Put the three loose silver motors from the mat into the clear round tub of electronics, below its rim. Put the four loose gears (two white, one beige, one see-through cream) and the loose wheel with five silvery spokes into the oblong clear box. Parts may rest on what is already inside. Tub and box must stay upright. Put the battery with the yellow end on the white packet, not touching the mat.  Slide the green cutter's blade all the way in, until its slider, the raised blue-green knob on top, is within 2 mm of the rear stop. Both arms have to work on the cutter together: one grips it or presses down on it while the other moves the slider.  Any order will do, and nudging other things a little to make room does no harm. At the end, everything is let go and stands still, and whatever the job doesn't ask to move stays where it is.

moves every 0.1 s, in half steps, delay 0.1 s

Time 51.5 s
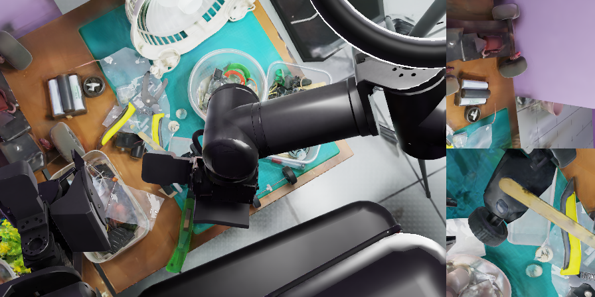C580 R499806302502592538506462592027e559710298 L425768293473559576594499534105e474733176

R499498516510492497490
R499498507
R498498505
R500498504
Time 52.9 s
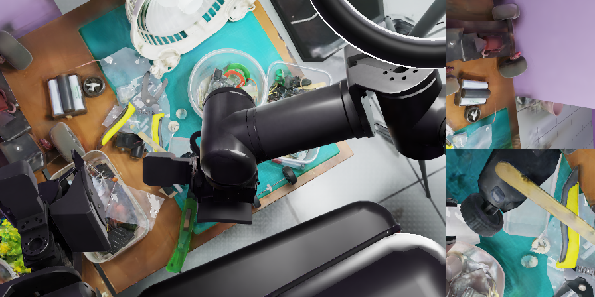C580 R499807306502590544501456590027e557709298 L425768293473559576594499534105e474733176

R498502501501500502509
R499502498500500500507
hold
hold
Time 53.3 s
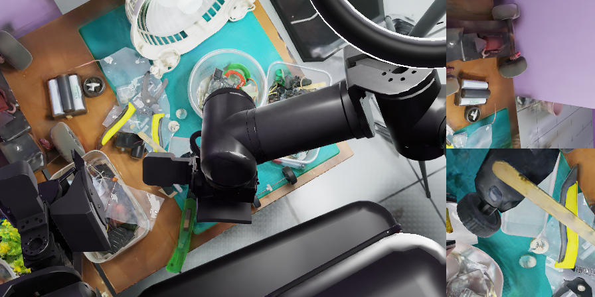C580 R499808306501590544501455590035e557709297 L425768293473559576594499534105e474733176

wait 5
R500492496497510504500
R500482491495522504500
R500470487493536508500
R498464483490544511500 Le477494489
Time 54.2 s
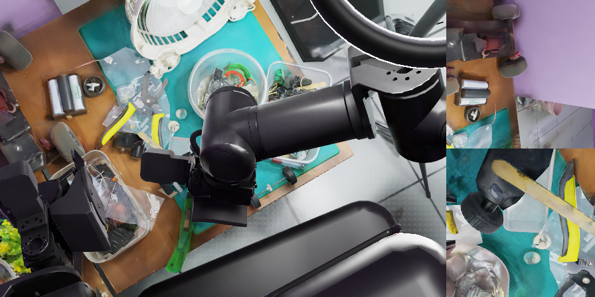C580 R499805305504590543511457590035e558711297 L425768293473559576594499534105e473732176

R499462479489548514500 Le472494487
R497462475491548513500
R491468469490548511500 L522508485499504498460
R487474464488548512500 L539514466497508499460
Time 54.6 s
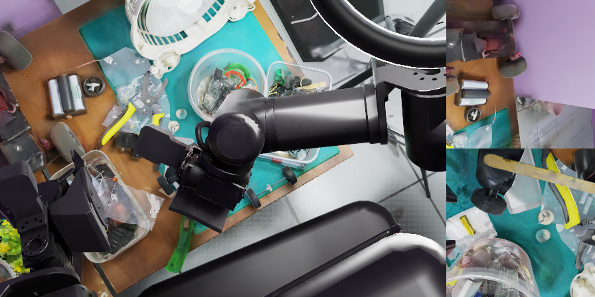C580 R498797299510594534547466582035e565715294 L426768293473559576594499533099e471731172

R482484462489548514500 L566522439494516501460e492474419
R479490461491548513500e511514486 L582524427494520501460e491464404
R477496458490548511500e502502499 L594530419493522499460
R476498460492544511500 L597532420492520497463
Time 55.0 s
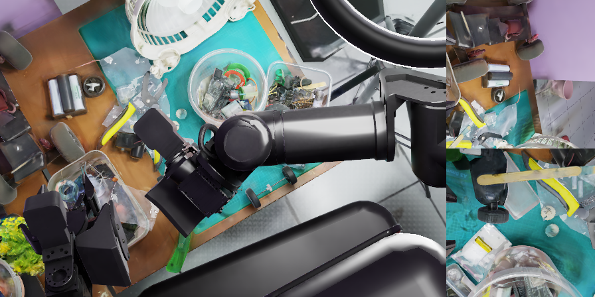C580 R494795292511596524572476565035e567718291 L438772282481561577597501523048e471727160

R476498465492544511500 L593530417492520497478
R474498459490546511500 L594528419494522496491
R472498456490544511500 L593530417493520499500
R475500457490544511500 L595532416492520497500
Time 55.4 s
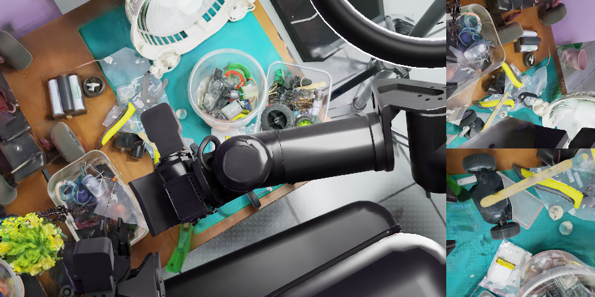C580 R488794285509599514593487535035e567720288 L458778264494565576600502507019e473717143

R475504457490546511500 L598534422492520497500
R476508459490548511500e491514473 L597538424492520497500
R482522467490546511500e493510477 L577560476494520496500
R489534481492544511500 L555584522491520495500
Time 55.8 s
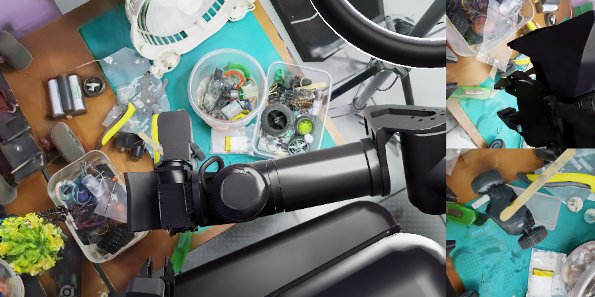C580 R483796278503600505600496503035e566724282 L476787252506569572600501491019e472711137

R497534490493536508500 L525570548495514498500
R504528494494526505500 L512552543496510500500
R502514499496514502500e499500503 L503530521
R500504500e496494511 L498512505
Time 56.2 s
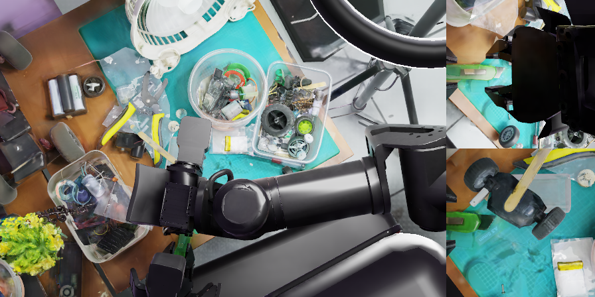C580 R483802276500600499599500483035e566725278 L479797261512570570598501483019e471718145

R498498505 L497504495
R499500507 L497502495
R500500504 L497502495
R500500504 L497502495
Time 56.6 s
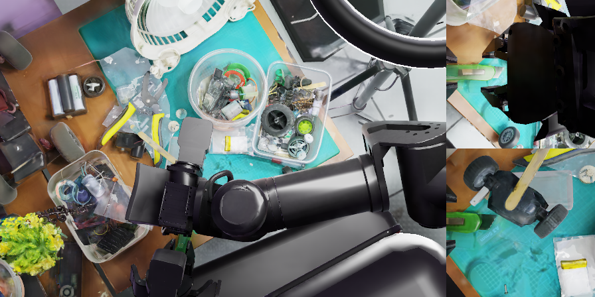C580 R482802276500600500599500483035e566725279 L479798261512571570598500483019e470719146

hold
hold
hold
hold
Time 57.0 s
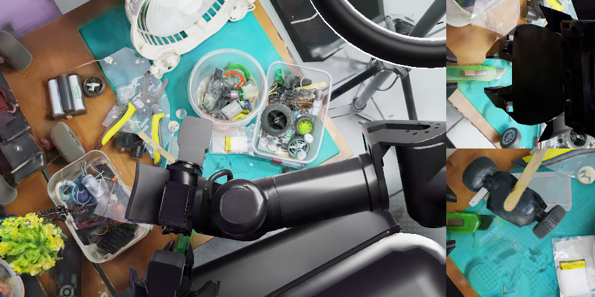C580 R482802276500600500599500483035e565725279 L479798260512571570599500483019e470719146

hold
R501520497500502500500 L501520511500502500500
R502540495500504500500 L500540522500504500500
R504546489 L498546519
R501540488 L498542510
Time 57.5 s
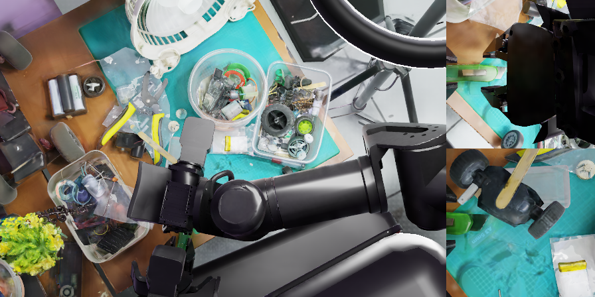C580 R482806277500600501598500482035e565725278 L479802263513571570598500482019e469721149

R500526491e488496503 L501530502
R499514494e490492511 L500516500
R498502501503500501465 L499506503500502500481
R497500504503500501465 L499502503500502500481
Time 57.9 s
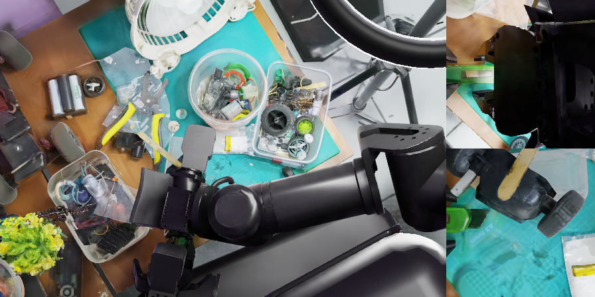C580 R483811275500600500598500481030e563725278 L479807264513571569598500481015e470722151

R499500498500500500476 L500502500500500500489
R499500498500500500477 L497502499500500500492
R499500498500500500477 L496504497500500500492
L499502498500500500492
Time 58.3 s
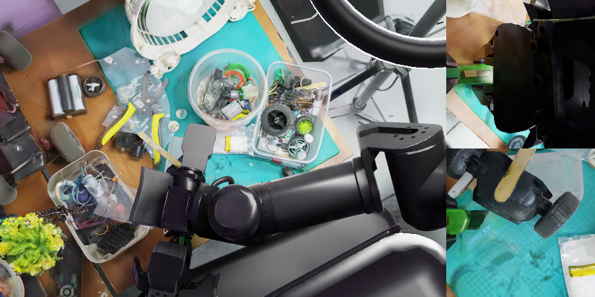C580 R482811276500600501598500481024e563725278 L480807264514570570598500481008e470723152

L499502498
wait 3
L497502490
L497502484
L495502480
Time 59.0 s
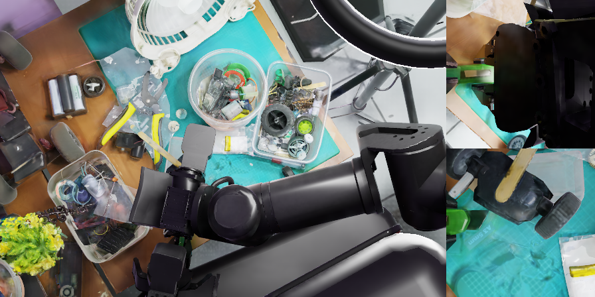C580 R482811276500600501598500481024e563725278 L479807263514570570598500481008e469722151

L495502480
L496502487
L496502487
L495502485
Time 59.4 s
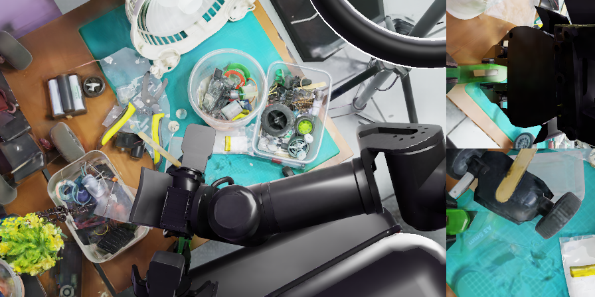C580 R482811276500600501598500481024e563725278 L479807261514570570598500481008e469721149

L496502487
L496502487
L494502483
L495502485
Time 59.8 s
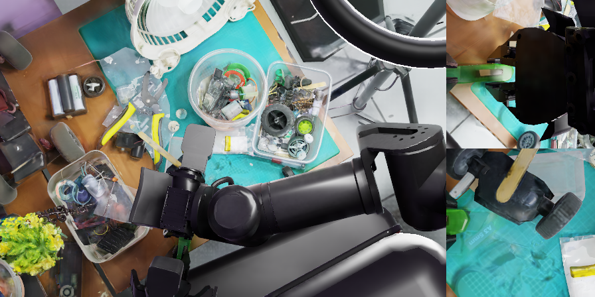C580 R482811275500600500598500481024e563725278 L479807259514570570598499480008e469720148

L496502491
R502500508 L497502495
R502500508 L497502495
R502500508 L496502495
R502500508 L496502495
R502500508 L497502495
R503500507 L497502495
R503500507 L496502495
R502500508 L496502495
R502502508 L498502496
R503502507 L498502496
R503500507 L496502497
R503500507 L496502497
R503502507500500500514 L498502496498500501514
R503502507500500500510 L497502495498500501510
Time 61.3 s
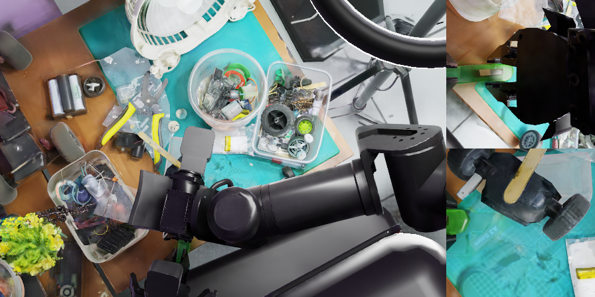C580 R482811274499600500598501482025e563725278 L478807257514570570598499481010e469719147

R503500507502502499508 L496502497498500501508
R496498495
R494498492
R496498491
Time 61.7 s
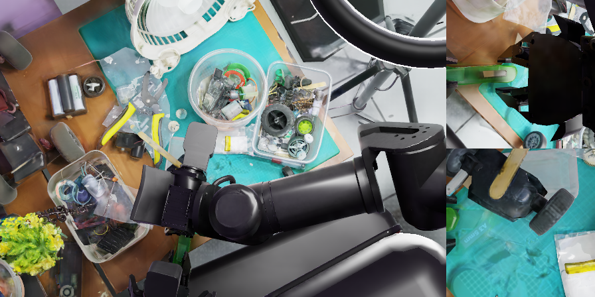C580 R482811276500600501598500480033e563725278 L478807257514571569598500481017e468719147

R500500496
R498476496501492502500 L501478497
R499450498502486504500 L501458493
R528432516504480509500 L502444495
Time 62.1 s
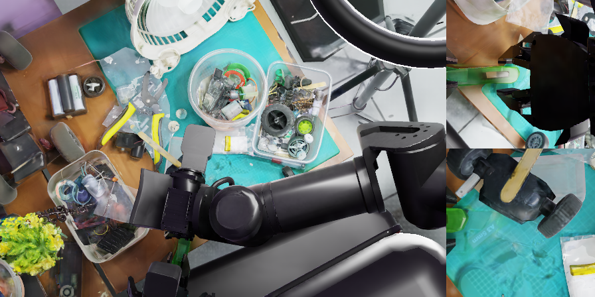C580 R482808275499600501599501484033e565724280 L477806255513572568598500481017e468718145

R557428530507476510500 L502442499
R589446541509474509500 L499446485502510504500
R599460543507472510500e616456566 L498448472497518508500
R609470545506472508500e620444560 L495448504494532514500
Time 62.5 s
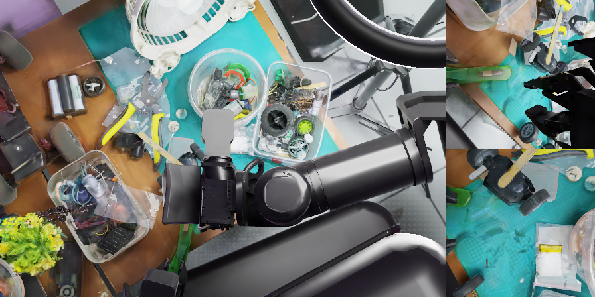C580 R497796281491600504600509504033e585718291 L476796250515574566597502475017e462714143

R608468548508472507500 L497442548493540517500
R607466546509472509500 L496448597493544519500
R608466548509472509500 L501462617492544520500
R609468547508474507500 L502470628493544521500
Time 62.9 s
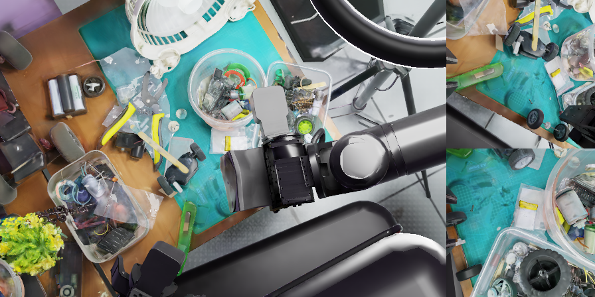C580 R515790288484599506597514522033e605707299 L475790260522581554587509451017e450715153

R608468548508474507500 L502476623492544520500
R608468548508474507500 L503478621492546520500
R608466550508474507500 L497480619491546522500
R610466549508474507500e585402474 L497482617489544523500
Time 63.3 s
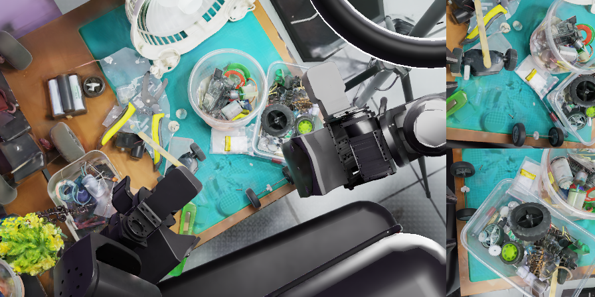C580 R538783297475597506588520544033e627687299 L474785286525589538562515423017e439718189

R611468551510474506500e576402468 L496482615488544521500
R610470549510474506500 L496494615488546521500
R609470547507476505500 L492506613489544523500
R588474540506482504500 L497550577489544523500
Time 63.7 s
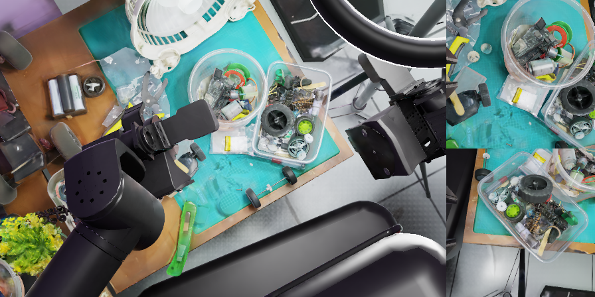C580 R559777305467594505576523561033e639669294 L474784309521595522533514407017e438713217

R566480535508486503500 L502586546489544523500
R534490519504492503500 L503590512487532520500
R516496510 L503564505491524513500
R502500504 L502530504495514507500
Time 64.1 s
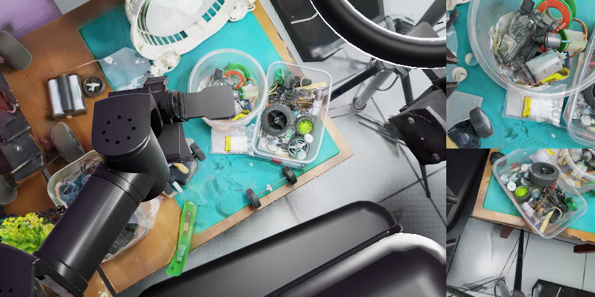C580 R567775309466594505571523566033e643661290 L475799314514598512508511401017e446710231

R500498504 L501510502
R500498504 L504498503
R500498504 L505498502
L505496502
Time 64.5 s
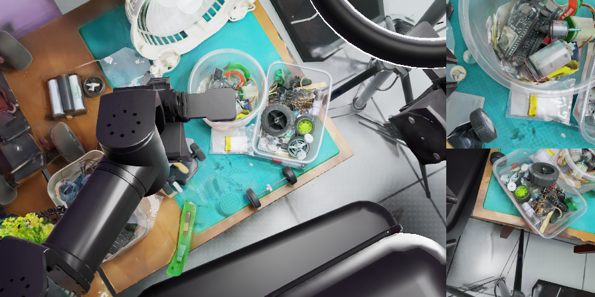C580 R567775309466594505571523566033e643661290 L475801314512599510507510401017e448710233

L505496502
L505498502
L506498499
L504498500
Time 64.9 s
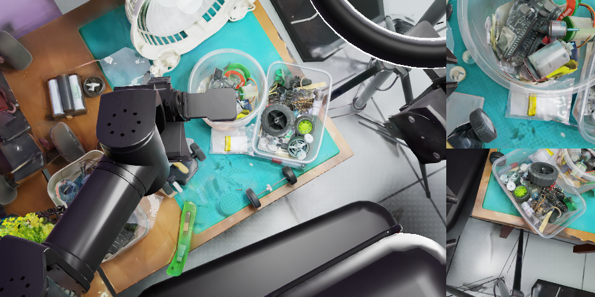C580 R567775310465594505571523566033e643661290 L475800315512599510506510401017e448709233

hold
hold
hold
L497520499
L496540500
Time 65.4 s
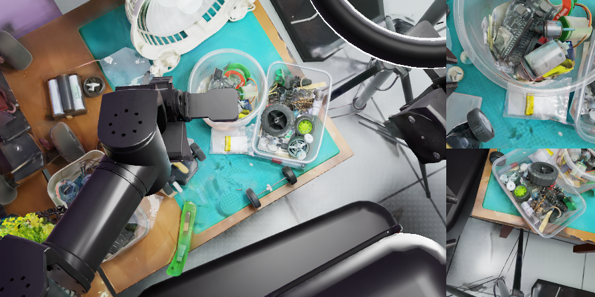C580 R567775310466594505571523566033e643661290 L475801315512599511506510401017e449710234

L497548499
L501544497
L502528499
L501518497
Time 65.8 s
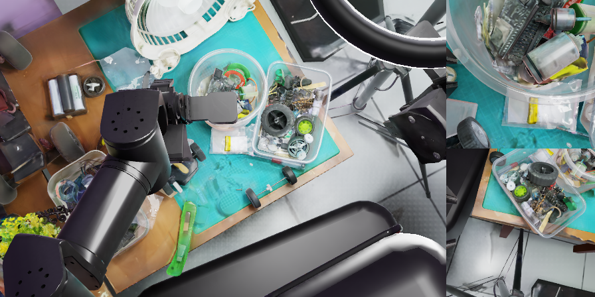C580 R567775310466594505571523566033e643661290 L475809316512599511505510401017e453711236

L501508497500498500482
L501504497499498498482
L503502496499500498490
L501502497500500500493
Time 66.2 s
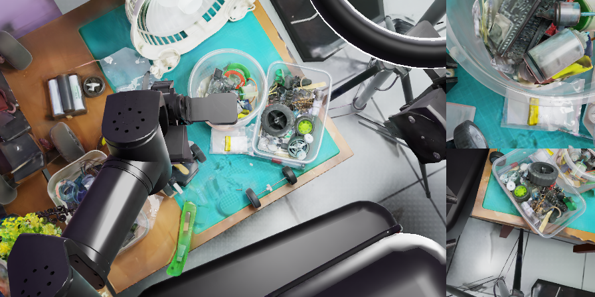C580 R567775310466594505571523566033e643661290 L475809315512599511506510401008e454711236

L502502499500500500493
L502502499500500500493
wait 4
L497476495501502497493
L494452492
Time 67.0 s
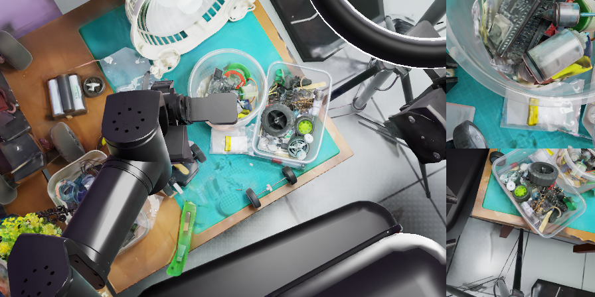C580 R567775310466594505571523566033e643661290 L476809314513599510505510401008e451710235

L488412494503504496493
L494384501506508495493
L508376498508508494493
L528380493508508494493
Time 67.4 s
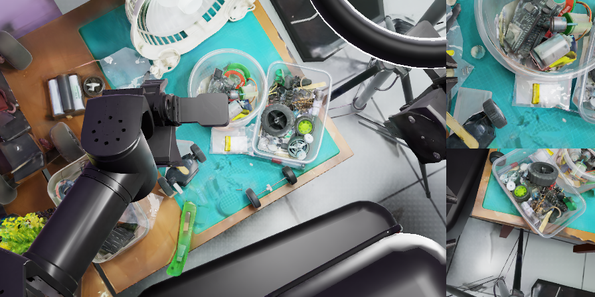C580 R567775310466594505571523566033e643661290 L473793312515598510503510401008e442708230

L570410488506508495493
L596436487506508495493
L620468482505510493493
L621486479504508494493
